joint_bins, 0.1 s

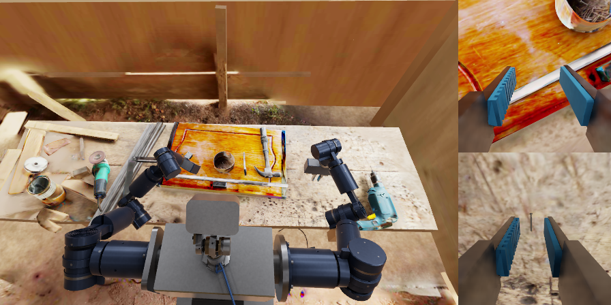R joints 151 -75 50 55 42 -102 -154, 501 -458 38, 0 0 -100, -7 -100 0, 22. L joints -124 -94 139 -105 -14 106 -27, 499 183 142, 37 -21 -91, -49 -87 0, 40. Camera -130 -48 1226, 55 4 -83, 5 -100 -1

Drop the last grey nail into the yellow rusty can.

128 126 126 119 128 133 124 62 128 128 128 128 128 128 128 110
